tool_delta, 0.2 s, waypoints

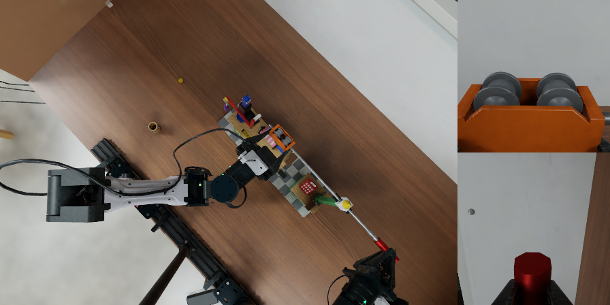R 352 636 -162, 71 27 65, -19 96 -18, 16. L 112 653 95, 75 3 66, 66 -1 -75, 61. Camera 911, -1 99 11, 100 1 0

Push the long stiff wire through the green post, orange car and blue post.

R489499500500504501484 L502499501501500500460
